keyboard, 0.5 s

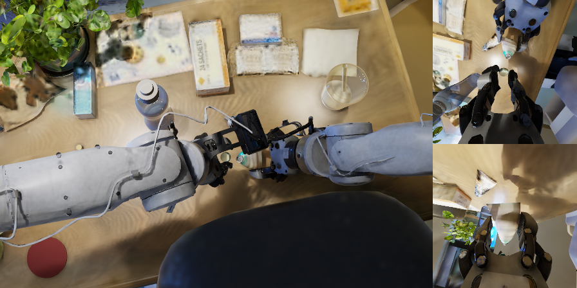R 85 975 133, -57 81 9, 10 18 -98, 56. L 12 871 115, 38 90 20, 37 5 -93, 17. Camera 1059, 0 99 16, 100 0 0

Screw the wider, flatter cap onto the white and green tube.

R> d6 r4 w7 k2 e2 j5 x11 L> d22 f1 w8 k1 q5 l3 x14
